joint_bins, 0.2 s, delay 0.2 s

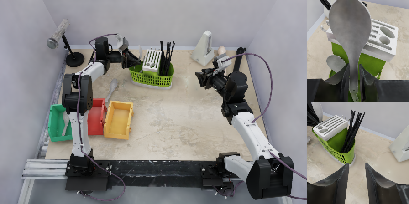R joints 5 62 42 15 -24 -2, 368 -193 279, 86 50 -10, 51 -86 -1, 30. L joints -6 130 95 15 72 14, 517 91 167, 17 -98 -11, -98 -18 9, 14. Camera -152 11 975, 47 0 -88, 1 -100 0

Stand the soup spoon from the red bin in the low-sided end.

128 128 128 128 128 128 91 128 128 128 129 128 128 0
